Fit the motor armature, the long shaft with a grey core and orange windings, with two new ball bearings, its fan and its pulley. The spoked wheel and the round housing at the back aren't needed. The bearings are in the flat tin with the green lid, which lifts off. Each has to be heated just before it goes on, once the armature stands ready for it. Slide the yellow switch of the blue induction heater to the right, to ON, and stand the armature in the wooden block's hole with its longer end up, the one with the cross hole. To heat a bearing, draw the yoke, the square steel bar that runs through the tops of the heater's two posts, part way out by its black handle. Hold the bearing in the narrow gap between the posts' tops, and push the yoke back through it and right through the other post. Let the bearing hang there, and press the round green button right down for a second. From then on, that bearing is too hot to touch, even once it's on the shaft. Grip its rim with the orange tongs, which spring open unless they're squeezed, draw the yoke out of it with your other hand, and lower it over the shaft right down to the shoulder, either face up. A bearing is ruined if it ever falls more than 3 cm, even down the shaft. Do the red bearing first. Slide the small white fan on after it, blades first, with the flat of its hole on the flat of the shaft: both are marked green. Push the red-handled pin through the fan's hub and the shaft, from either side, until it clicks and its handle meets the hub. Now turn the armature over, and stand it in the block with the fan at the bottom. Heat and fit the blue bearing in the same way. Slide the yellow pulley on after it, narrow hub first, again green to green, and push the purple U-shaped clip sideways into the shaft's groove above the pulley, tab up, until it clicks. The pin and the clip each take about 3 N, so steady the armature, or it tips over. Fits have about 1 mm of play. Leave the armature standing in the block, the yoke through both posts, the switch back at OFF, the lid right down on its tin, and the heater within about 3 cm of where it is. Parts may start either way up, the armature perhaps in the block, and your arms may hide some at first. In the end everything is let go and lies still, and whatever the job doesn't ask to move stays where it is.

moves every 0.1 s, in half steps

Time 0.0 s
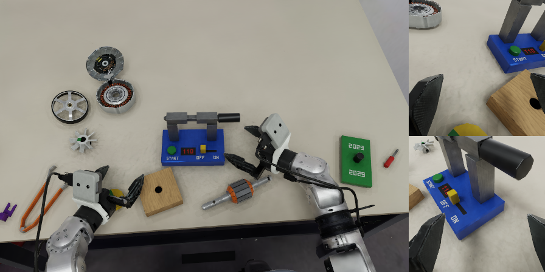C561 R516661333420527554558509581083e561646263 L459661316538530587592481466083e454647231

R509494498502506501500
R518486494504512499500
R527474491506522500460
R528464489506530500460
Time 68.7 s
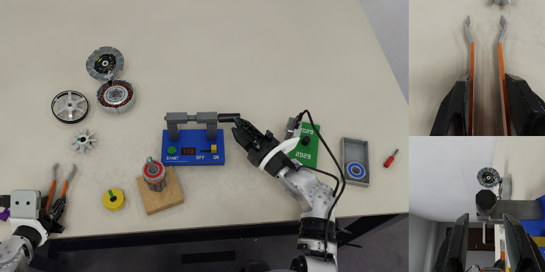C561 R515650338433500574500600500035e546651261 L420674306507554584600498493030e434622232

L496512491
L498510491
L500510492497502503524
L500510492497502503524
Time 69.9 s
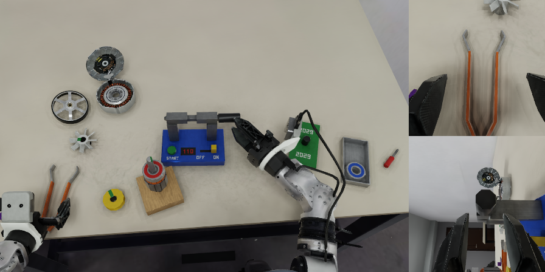C561 R515650338433500574500600500035e546651261 L421665305500554584600501500075e432615228

L543472612505456497500e516546566
L550488627504448499500e536566598
L546506619504450499500
L518510598502454507500
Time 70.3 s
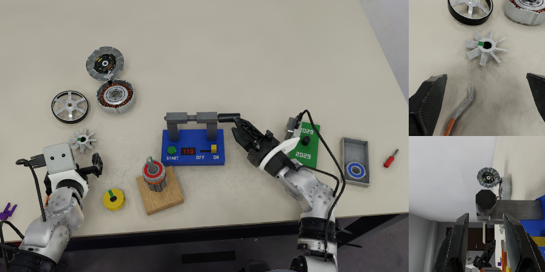C561 R515650338433500574500600500035e546651261 L432664327479552583597498526075e438624243

L505518561501468504500
L498514539500478506500
L492504516500488506500
L501496511
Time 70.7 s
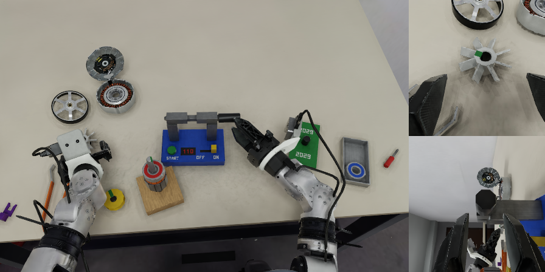C561 R515650338433500574500600500035e546651261 L431667332467552579592500539075e444628252

L500492506
L506490508
L506490508
L510490509
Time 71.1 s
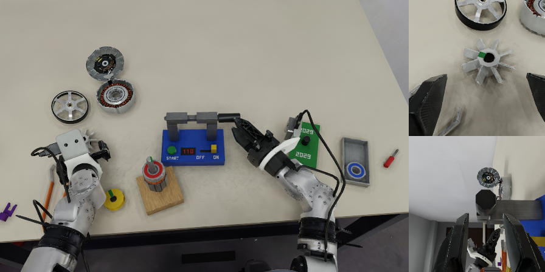C561 R515650338433500574500600500035e546651261 L431667333466552579592501539075e445628252

L509492506
L505494503
L503498503
hold
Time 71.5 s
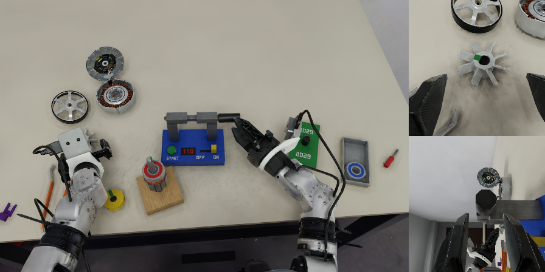C561 R515650338433500574500600500035e546651261 L432666333467551579592501538075e445628252

hold
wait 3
L497506505
L496512509
L491524518
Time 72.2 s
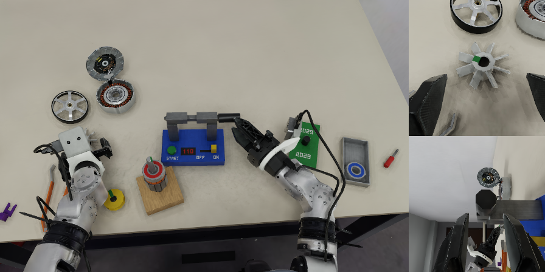C561 R515650338433500574500600500035e546651261 L432668335467551579592501538075e446628254

L486530523
L485530519
L480526511
L484516504
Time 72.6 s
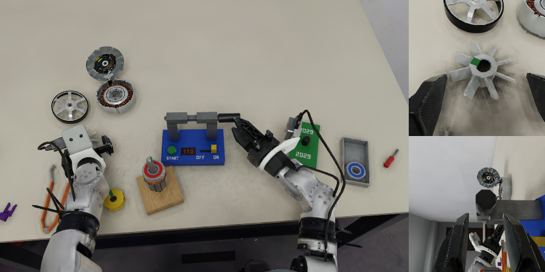C561 R515650338433500574500600500035e546651261 L431672339467551580592500538075e452629259

L490508499
L493502496499500502478
L500500500500502500478
L501502498500502500486
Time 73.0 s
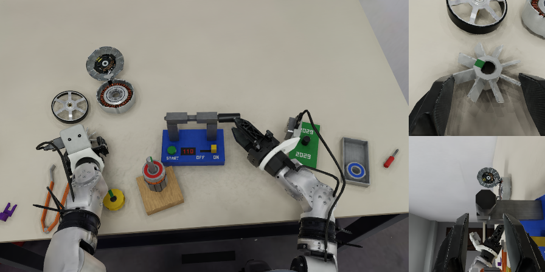C561 R515650338433500574500600500035e546651261 L429672339466550580592500539060e453628260

L499504498498500501494
L499504498498500501494
L501504498498500499494
L509502490500500500504
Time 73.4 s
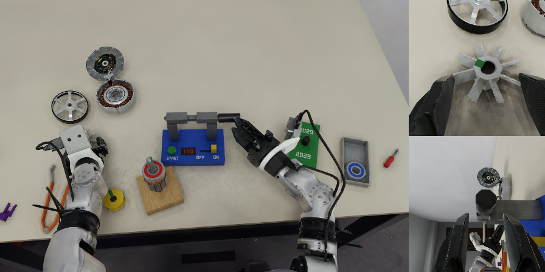C561 R515650338433500574500600500035e546651261 L429672338466550580592501539060e453629259

L515502483
L528500472
L540500467
L540500467
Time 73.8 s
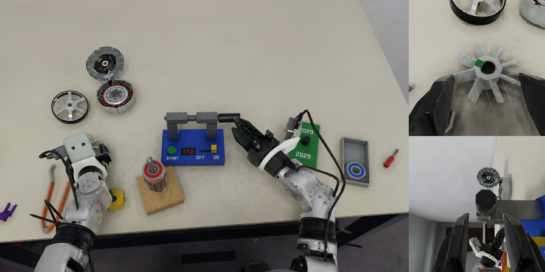C561 R515650338433500574500600500035e546651261 L432672333465550580592503539060e448630254

L538500475
L522502485
L510502492
L503504497
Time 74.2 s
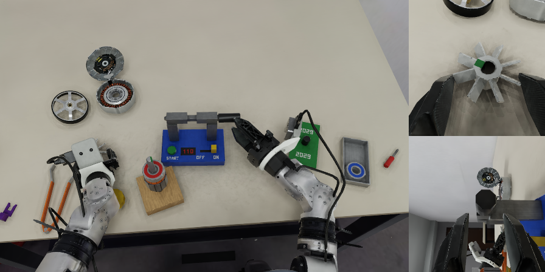C561 R515650338433500574500600500035e546651261 L436672331466550580593502538060e446631251

hold
L499502498499500498517
L499500498499500498517
L496500509499500498512
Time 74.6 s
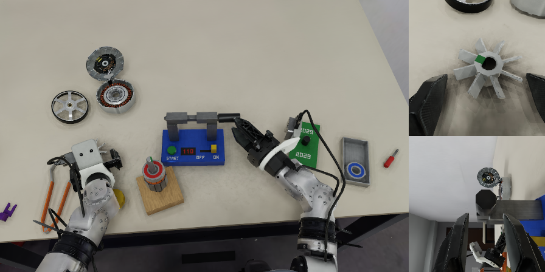C561 R515650338433500574500600500035e546651261 L436673330467551579593502537075e447631251

L491498520
L485502527
L482502528
L487500519
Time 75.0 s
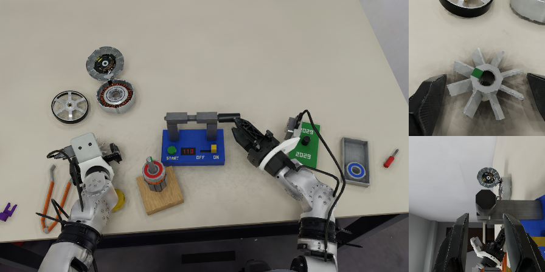C561 R515650338433500574500600500035e546651261 L435673335468552579593500538076e449631255

L489498510
L493498502501500502460
L497498503501500502460
L501496502502502501460
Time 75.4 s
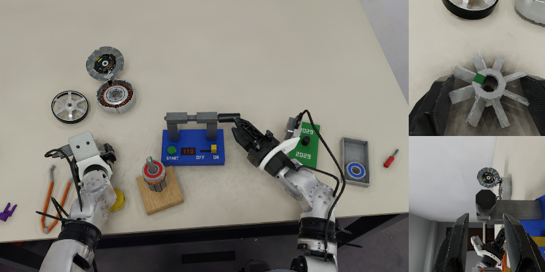C561 R515650338433500574500600500035e546651261 L434674335467551579592500539061e450631256

L501496502501502502460
L501496502500502500460
L499498502500500500460
hold
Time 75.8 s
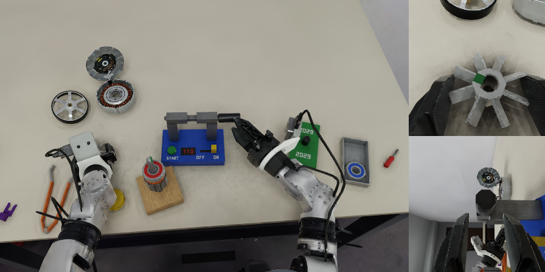C561 R515650338433500574500600500035e546651261 L434674335467551579593501538061e450631256

L498496501
hold
hold
R504494491504498499507 L499484502
R507488479509494496507 L499472502502496501490
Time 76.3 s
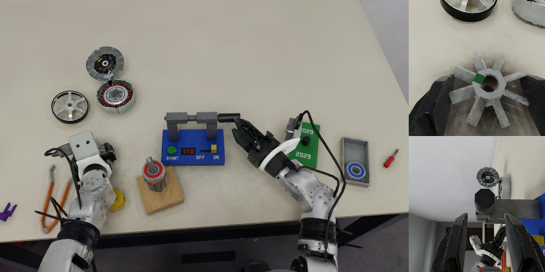C561 R516651337433500574501600501039e547651260 L434672335467551579593501538061e449630255

R514468454522484493500 L501462498501498502490
R518450437535474493500 L503460495503500505490
R512432421549460494500 L502452484503508519490
R504422414557448496500 L504450476507516531490
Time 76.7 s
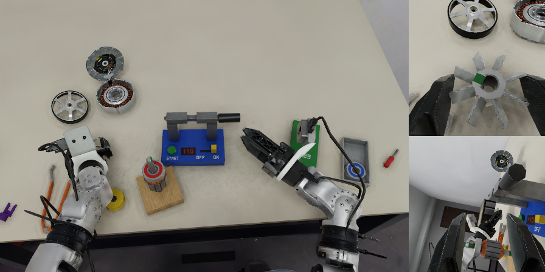C561 R519642327421489560504597523041e555650258 L433664334464547581593507537061e445627252

R487422422558440499500 L508442463505530551490
R476428434557438502500 L519436459504538563490
R455432451555436504500 L527432459504544571490
R444438461553438501500 L535438461502544573490
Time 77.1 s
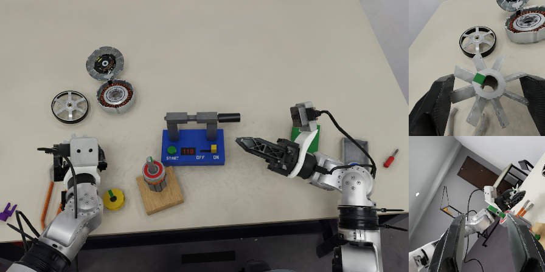C561 R513627316406472519487582555041e562643266 L434653327468532589590541517061e437622244

R421442469551442493500 L534444463501544575490
R404446473553446485500 L536446466503542575490
R399458474545458477500 L539446469505540576490
R407472478538470473500 L541448471505540578490
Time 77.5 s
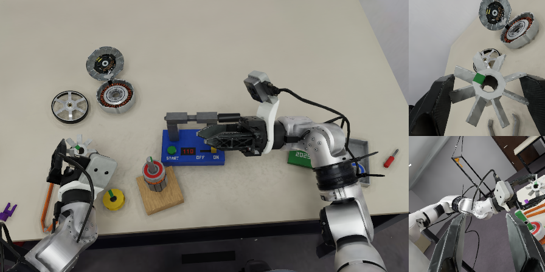C561 R496617310404481480472564571041e557633280 L440643321481519596565576498061e433614238

R434484485524482477500 L542452474504538580490
R454490492517492484500 L541456476504536580490
R481496501506500491500 L543462478504534580490e495480480
R493494504 L542462480506532580490e497480481
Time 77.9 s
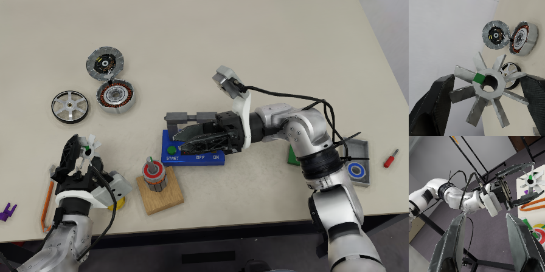C561 R488616308404492472473561575041e552628284 L447635317496511599522597490061e431608235

R498490506 L543458484508532583490
R500488506 L543456486509530583490
R501488504 L543466486508528583490
R501490504 L544470489508526583490
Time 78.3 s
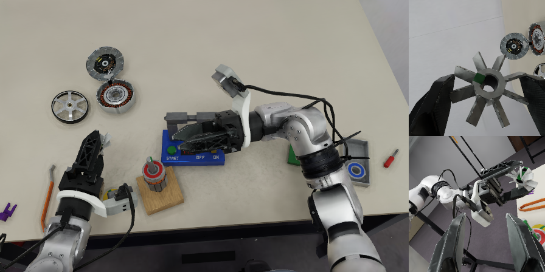C561 R488616308404493472474560575041e552628285 L455627315512508599473596496061e431603233

R501494504 L544472491507526584490
R501496502 L544474491505526584490
L541478492505524584490
L543482493503526583490
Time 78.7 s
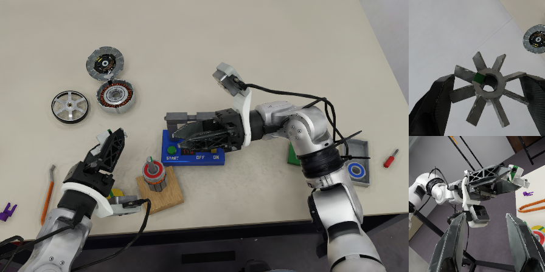C561 R488615308404493473474560576041e552628285 L463621314523512597430571508061e431598232

L544486491503526583490
L542488490503526583490
L542494488503526583490
L540498488503528583490
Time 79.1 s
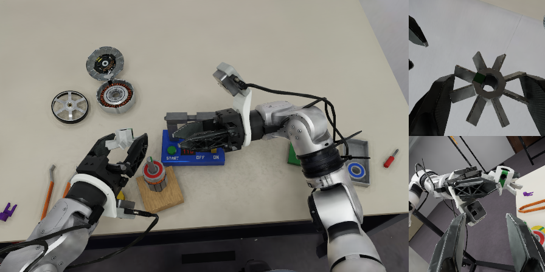C561 R488615308404492473474560576041e552628285 L471618312531523592407529524061e432594232

L541498484506530582490
L539502483506532580490
L538508483505530569490
L533510484503526561490
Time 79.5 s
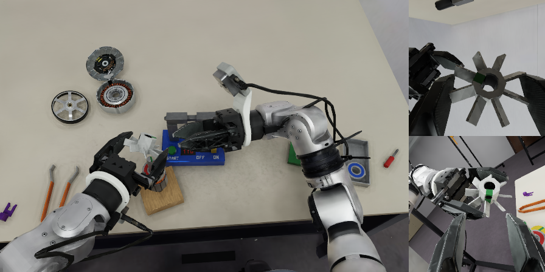C561 R488615308404492473474560576041e552628285 L479618309537534586411486544061e433591233

L521510489502516542490
L514506493501510529490e501504513
L504504499501504513490e498508508
L501496504503502505490
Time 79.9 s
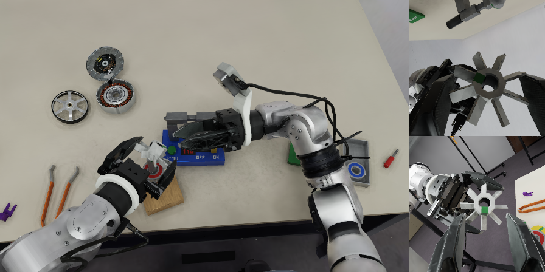C561 R488615308404492473474560576041e552628285 L481619307537541583418473550061e433591235

L498490506
L497496505
L497496505
L497496505
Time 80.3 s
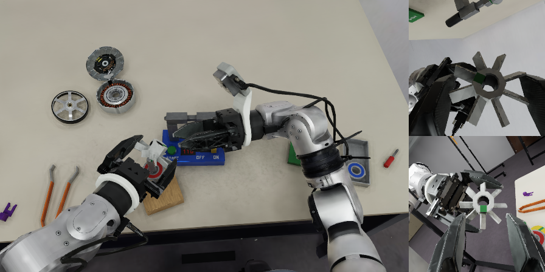C561 R488615308404492473474560576041e552628285 L481619307537540584418472550061e433591235

L497496505
hold
hold
hold
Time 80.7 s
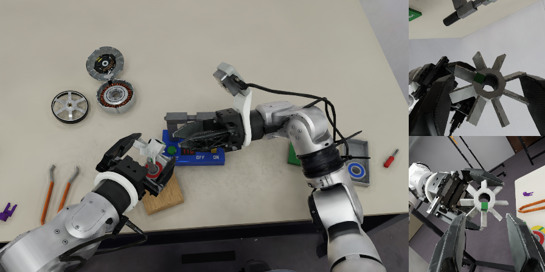C561 R488615308404492473474560576041e552628285 L481618308537540584418472549061e433591235

hold
R490498497
R481498495499500498500
R466498489
R456494485
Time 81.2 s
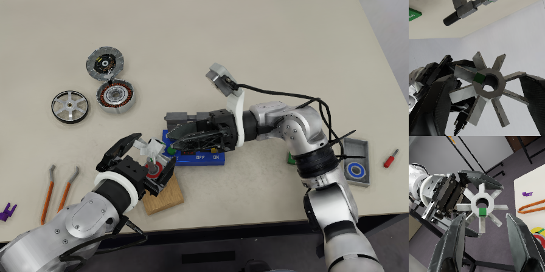C561 R484615308404494473475561575041e550628285 L481618308537540584418472549061e433591235

R458492485
R468494490
R481496493
R491498494
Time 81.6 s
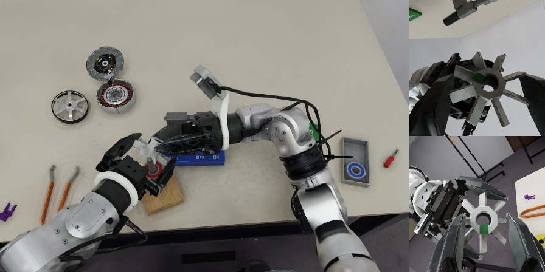C561 R479615306404494473475561575041e546629285 L481618308537540584418472549061e433591235

R497498495499498502460
R499496496499498502460
R499498498500498500472
R498500499500500500476
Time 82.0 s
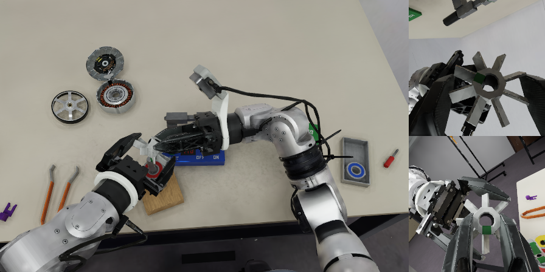C561 R479614306404493472474560575025e546629285 L481618308537540584418472549061e433591235

R498500499500500500476
R499502498500500500476
hold
hold
hold
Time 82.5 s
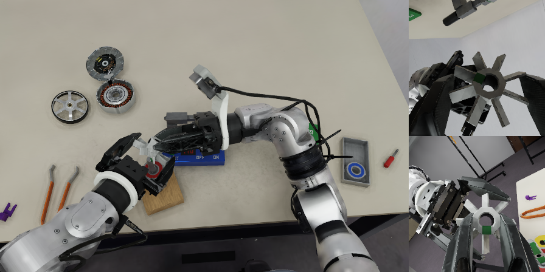C561 R479614306404493473474560575025e546629285 L481618308537540584418472549061e433591235

hold
L502500499500500500516
L502500501500500500516
L502500501500500500515
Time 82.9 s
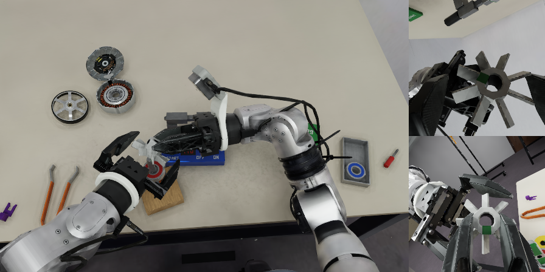C561 R479614306404493473474560576025e546629285 L482619307537540584418472550074e433591235

hold
hold
hold
L492494490
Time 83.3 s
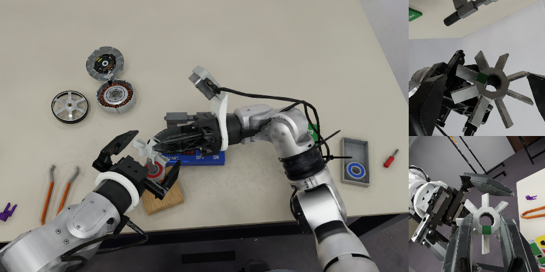C561 R479614306404493473474560575025e546629285 L481618308537540584418471549076e433591234

L487490478
L482486458
L483486448496504499500
L479500455489504493500
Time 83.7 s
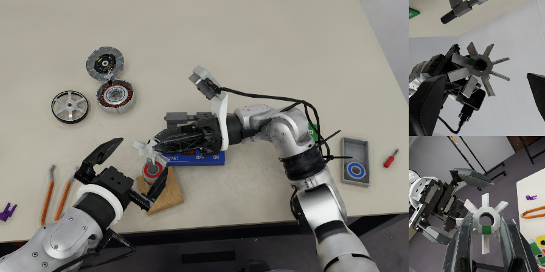C561 R479614306404493472474560575025e546629285 L476615302535539585417472548076e433590226

L481516470483504487500
L472532480473496470500
L461540484466488456500
L459540483462480440500
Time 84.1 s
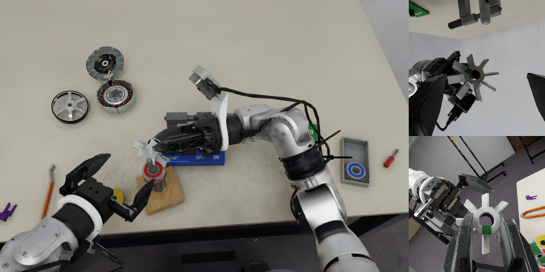C561 R479614306404493472474560575025e546629285 L471619298540544580412494547076e434591219

L462534486462476432500
L468528490461474426500
L471524491462472424500
R499500502505498497490 L475520493462470424500
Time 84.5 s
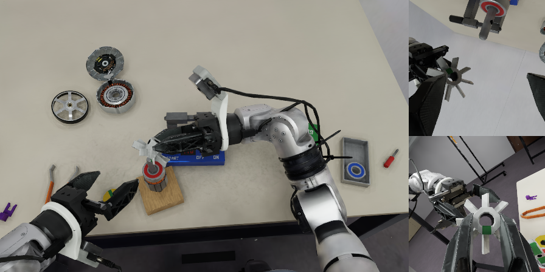C561 R479614305404493472474560575025e546628285 L465623296545544578413539529076e434592217

R501500504510496492490 L479518494462470424500
R499506510525494484490 L482520497462472424500
R497512512537490477490 L484520500462472422500
R486522513553486464490 L483518502462472422500
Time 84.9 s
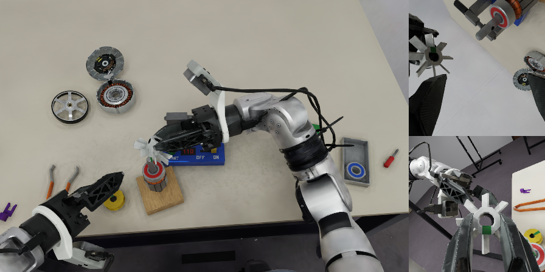C561 R479614306406507467474550583025e546622288 L462626296549540577435576502076e434592218

R480530511561484456490 L481516503462472422500
R476534512567486449490 L480518505462474422500
R477536517567488447490 L480518505462474422500
R483536516564490453490 L480516507462474422500
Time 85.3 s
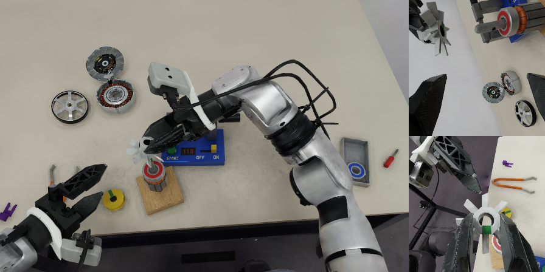C561 R475618307417545467475523594025e542610291 L459629298554535577474593475076e432594222

R488538515561492458490 L478516507463474420500
R495538511547494471490 L475518508462474422500
R494532507536494480490 L471518507462474422500
R496526507519498490490 L469516508462474422500
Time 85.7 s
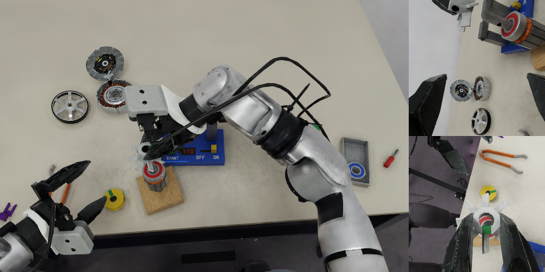C561 R474625307428566476472504596025e540607291 L455633299556529577520586453076e431597226

R496524507511500497490 L467516508463474420500
R498514508 L463514509465474421500e494536515
R498504506 L459514508467474421500e496538509
R498498506 L455506513471474422500
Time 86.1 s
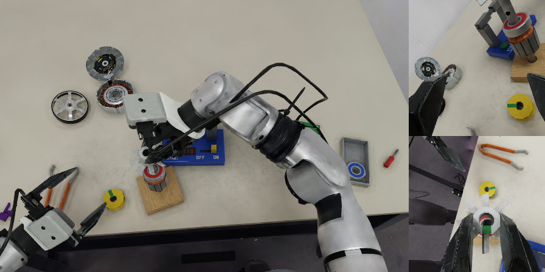C561 R474628307429567477471502596025e540608291 L450639299557524579560553440076e431603230

R498498508 L454496517474476423500
R498496508 L448508509471476422500
R500496508 L444518502466476423500
R498496506 L444518500470478432500
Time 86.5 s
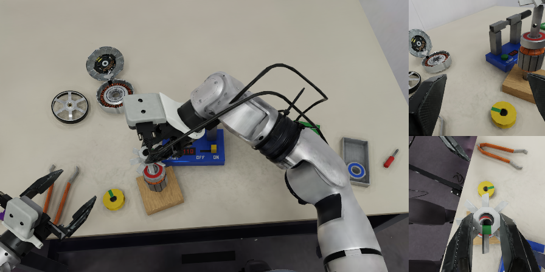C561 R474628308429567478472501596025e540608291 L443641301556514582582510443076e431607231

R499496504 L449512499476480440500
R499496504 L461510498484486459500
L471504499491490471500
L483496502497494487500
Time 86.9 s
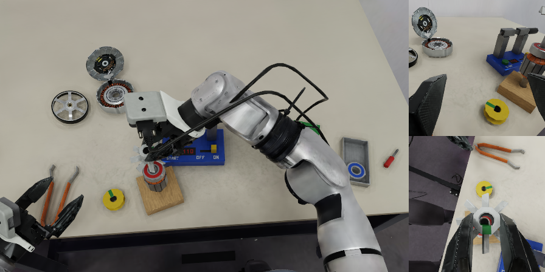C561 R474628308429567479473501596025e540608291 L437644301552510585585484449076e431610231

L489494501500496494500
L494494500
L492498498
L492498498
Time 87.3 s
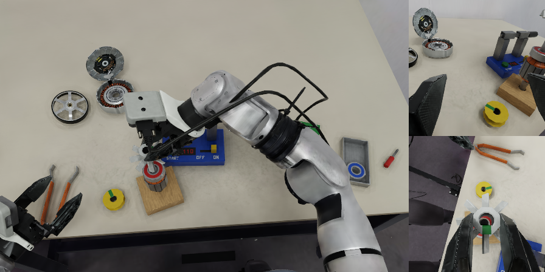C561 R474627308429567479472500596025e540608291 L437643301552509585585482450076e431611231

L492498498
L497500497
hold
hold
